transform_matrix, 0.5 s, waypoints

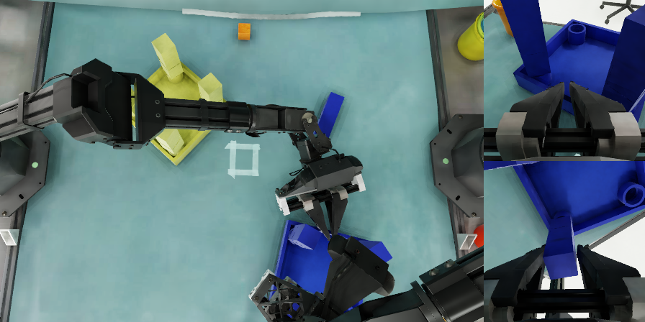R -242 -80 112, 1 1 -100, -61 -79 -2, 32. L -124 -161 41, -89 -29 -35, -30 95 -3, 5. Camera -131 7 668, 21 -1 -98, 0 -100 1
right matrix: 0.789 -0.615 0.013 -0.242 -0.615 -0.788 0.010 -0.080 0.004 -0.016 -1.000 0.112; gripper: 0.032
left matrix: -0.338 -0.297 -0.893 -0.124 -0.080 0.955 -0.287 -0.161 0.938 -0.025 -0.346 0.041; gripper: 0.005

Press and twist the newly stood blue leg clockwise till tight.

right matrix: 0.774 -0.633 0.020 -0.242 -0.633 -0.774 -0.019 -0.080 0.028 0.002 -1.000 0.137; gripper: 0.056
left matrix: -0.342 -0.296 -0.892 -0.123 -0.088 0.955 -0.284 -0.161 0.935 -0.019 -0.353 0.055
